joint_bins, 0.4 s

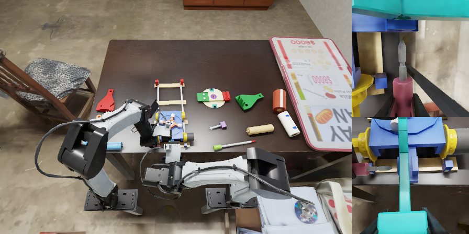R joints 83 86 49 -42 44 76, 149 -1 92, 70 3 -71, 5 -100 0, 30. L joints -27 98 63 -61 20 60, 214 75 65, -24 -27 -93, -97 -3 26, 15. Camera -98 -2 843, 51 -2 -86, -2 -100 2

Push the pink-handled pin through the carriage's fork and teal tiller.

130 142 135 119 133 131 0 128 128 128 128 128 128 0
